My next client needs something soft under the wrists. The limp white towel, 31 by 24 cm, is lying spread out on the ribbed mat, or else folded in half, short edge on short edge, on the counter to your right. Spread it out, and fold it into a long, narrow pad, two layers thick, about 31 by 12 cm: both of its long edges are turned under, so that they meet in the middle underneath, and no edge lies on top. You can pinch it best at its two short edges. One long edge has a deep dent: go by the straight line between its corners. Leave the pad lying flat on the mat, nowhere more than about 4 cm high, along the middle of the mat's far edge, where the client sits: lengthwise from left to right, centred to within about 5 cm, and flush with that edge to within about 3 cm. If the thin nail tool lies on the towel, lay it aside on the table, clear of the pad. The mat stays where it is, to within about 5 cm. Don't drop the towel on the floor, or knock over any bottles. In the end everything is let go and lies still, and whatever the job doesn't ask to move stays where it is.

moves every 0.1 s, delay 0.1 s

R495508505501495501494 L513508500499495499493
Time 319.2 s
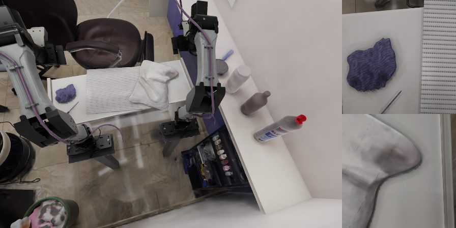C566 R535650397489589543597499525090 L404646361487587547596500528090

R491516511501490501494 L525516499497491498493
R487521515502487502500 L533521498497487497500
R484521518503484503493 L532519496497483497494
R482521521504483503493 L529518496498479497494
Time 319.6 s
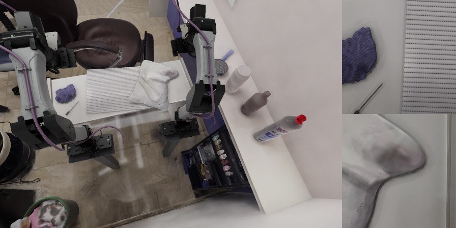C566 R532657400485590541594500535080 L417653362488590541595498532079

R481520521504482503500 L527518496498478497500
R481520522505482504493 L527520495498477497493
R480520521505481504493 L527520495498476497493
R480520520505481504500 L527520496498477498500
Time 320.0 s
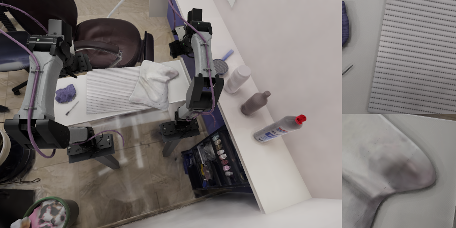C566 R529664405478589540588501547072 L427660361486592536590497544071

R479520520505481504493 L527521496498476498493
R479521520505481504494 L527523497497476498493
R479520519504481504500 L526524497496477498500
R478520519504481505493 L527524497496477498494
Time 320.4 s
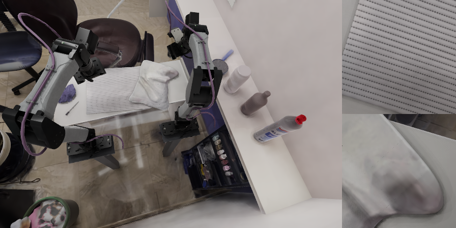C566 R525672411469588537579502561064 L440667361484594529581496559063

R477521519504480505493 L528525496496477498494
R477521517504481505500 L528525495496478499500
R476522516504480505493 L527525495496478499493
R476522516504480505494 L528525495496478499493
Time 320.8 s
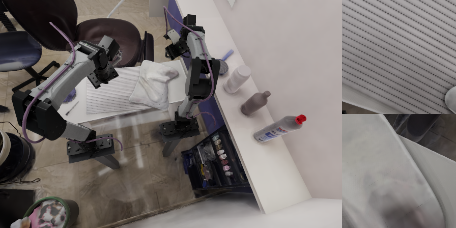C566 R521678415462586534570503571056 L451674362483596524571495570056

R476521515504480505500 L527524495496479499500
R477522515504480505493 L528524495496479499493
R476521515504480505493 L530524495496479498493
R477518515504481505500 L531522495496480498500
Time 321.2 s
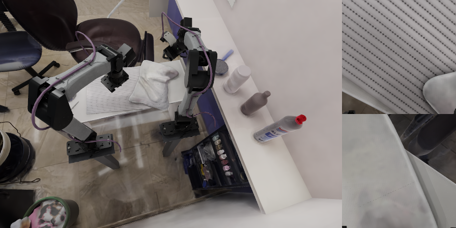C566 R517687420456585528558503581047 L461683361482597517559497581046

R476517517504480505493 L534521496495480497494
R476513518505480506493 L535519497496480496494
R477512518506481506500 L533518496496482496500
R481507511505485505500 L522512495496486497500
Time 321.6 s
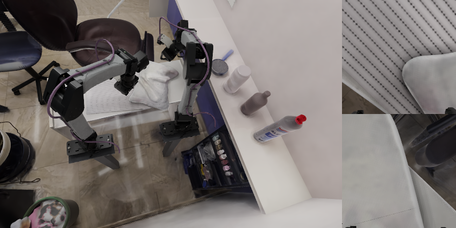C566 R512696425449584521543503590040 L473691361483598510544498590041

R483505509504487505494 L518510494496487498493
R483503508503488505494 L515508495496489499493
R484504509502489505500 L516509494496490500500
R485505506501490505500 L513509494495492500500
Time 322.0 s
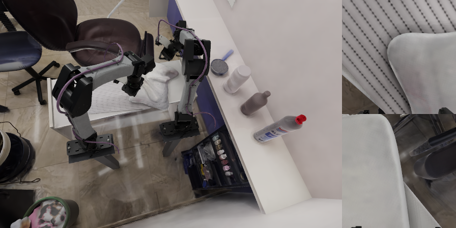C566 R510698428447583519536501593035 L478694361485599508536498593034

R486504504501491505500 L510507494496493500500
R486502503501492505500 L507505494496494500500
R486501502501493504500 L507504493496494501500
R487501502500493504500 L507504494496495501500
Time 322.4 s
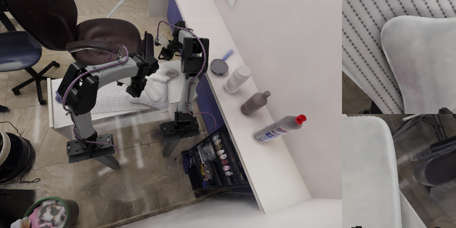C566 R509700429445582517531501595035 L482696361487599506531498595034

R487502503500493504500 L506505494496495502500
R488502502500494504500 L504504493496496502500
R489501499499495504500 L502503493496497502500
R490499498499496504500 L500501493496498502500
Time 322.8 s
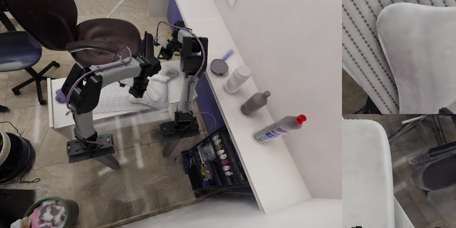C566 R508701430445582517528500596035 L484698361488599505528499596034

R491499498499496504500 L498500494496498502500
R491499498499497504500 L498500494496499503500
R491499498498497504500 L497500494496499503500
R492499498498497503500 L497500494496499503500
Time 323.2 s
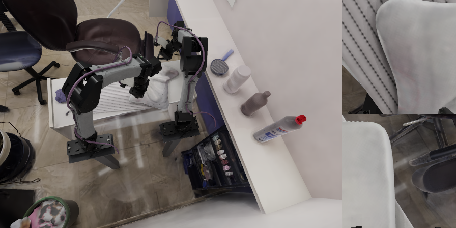C566 R507701430443581516527500596035 L485698362488599505527499596034

R494499498499498502500 L495500493496499503500
R497499497 L495500493497499503500
R500500497 L496500494498500502500
R501500498 L498500496
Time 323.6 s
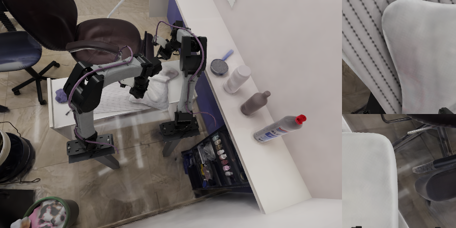C566 R505701430441580514525501597035 L484698360486599502527502596034

R501500498 L499500499
hold
hold
hold
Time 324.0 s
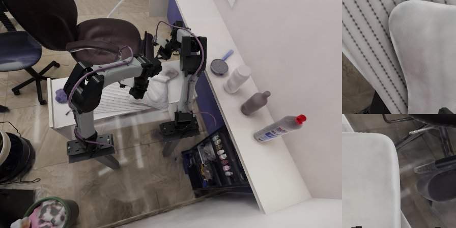C566 R505701430441580514524501597035 L484698360485599501527503596034

R501511499499500496500 L504513500
R501522498498500492500 L509525499500500498500
R502530497497499490500 L512535498
R503536497497499488500 L512537498
R505535498497500489500 L513531501501499496500
R506525500499501491500 L511519503502499496500
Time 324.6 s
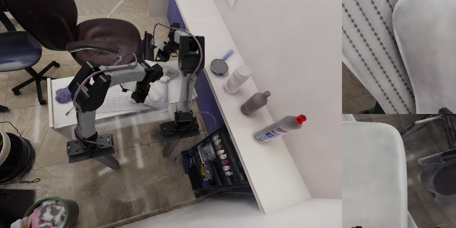C566 R505708428447584510523503597035 L486708358485599499527505596034

R505520502500501492500 L509516503502499496500
R505518502500501493500 L508515502501500497500
R504519502499501493500 L506517500
R504520500498501493500 L505517499
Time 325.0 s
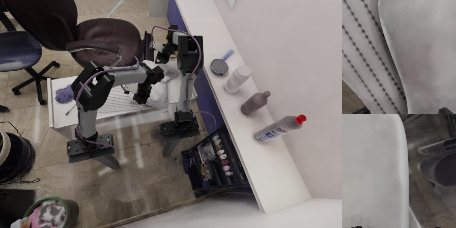C566 R505711428451586510523501597035 L488711359487599500527503596034

R504518500499501494500 L504514499
R504516501499501495500 L503512499
R504515501500501496500 L502512500
R504516501499501497500 L501512499
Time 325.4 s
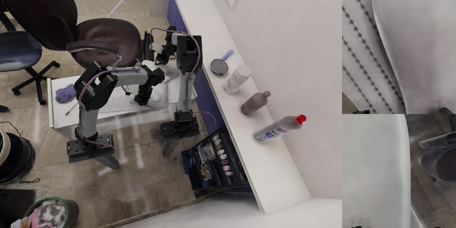C566 R505714428453588509522501597035 L489714359488599500527503596034

R504517500499501497500 L501513499
R504515500499501497500 L501511499
R504512500500501497500 L501509499
R504511500500501497465 L501509499500500499465
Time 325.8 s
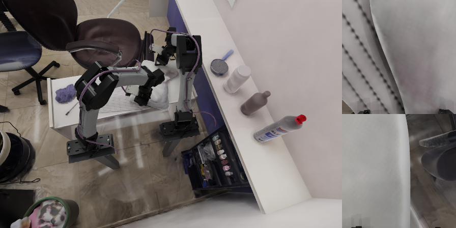C566 R505715428453588509522502597035 L489715359488599500527503596034

R504510500499501497465 L501509499500500499466
R504509501500501497486 L499508498500500500486
R504509500499501497492 L500505500500501500491
R503509500499501497492 L500504500500501500491
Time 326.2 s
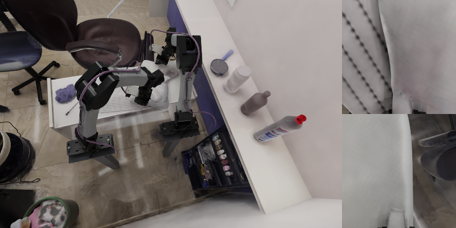C566 R505716428453588510522501597008 L489716358489599500526503597009

R503508500499501497492 L500502500500501500491
R503506500
R503506500
R503505500
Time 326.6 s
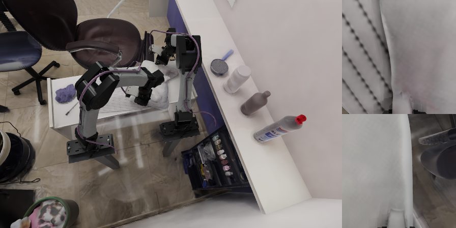C566 R505717428454588509523501597008 L489716358489599500525503597009

R502504499
R502502499
R502501499
R502501499
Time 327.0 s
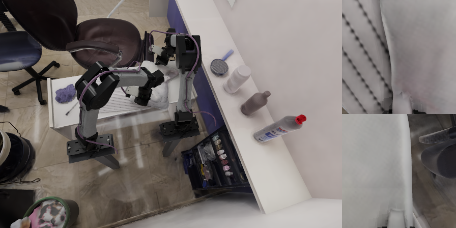C566 R505717429455589509523501597008 L489716358489599500525503597009

R502501499
R502501499
R502501499
hold
R501486499 L500486500
R501471499 L500472500
R501456499500501500492 L498458500
R500443498501502501492 L496445499500503500491
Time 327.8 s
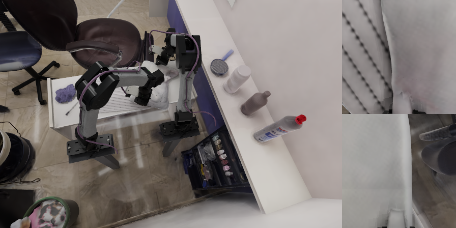C566 R507716428458591508524503597009 L489714358488599499526504596009

R499433493502505503492 L487436496501506499491
R498426489504508504492 L479430494501509498491
R498425482504513504492 L468431491501513498491
R499429478504516504492 L460434489500516499492
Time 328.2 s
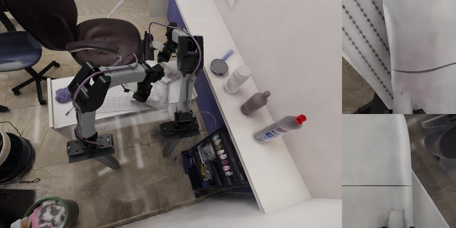C566 R509701425462592513533501594009 L486699358490600501535502594009

R499438470502520504492 L454442487499520499492
R498446464501522504492 L451448486499522499492
R496455460500523505492 L449457485498524500492
R496460458501524505492 L449463486499525500492
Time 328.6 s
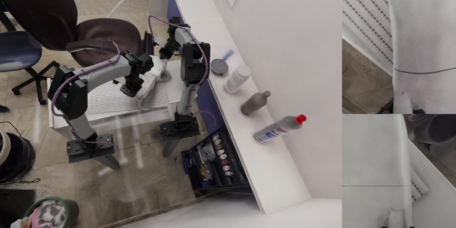C566 R512690417467592521550498587009 L474688355492600502551503586008

R495467468501519505492 L462471489499519499492
R494471467501520505492 L463475491500520499492
R494474464501521505492 L462477493501521498492
R494478469501517505492 L468480493501517499492
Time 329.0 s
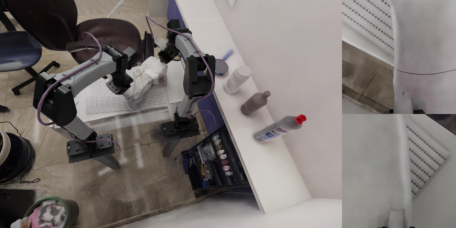C566 R513686405474593525567498574009 L463684354493600500568505574008

R493478467502518505492 L468481494502518498492
R493481465502520505492 L467483496502520498492
R493485468502517505492 L470485496501516498492
R493482466503519505492 L471485497502518498492
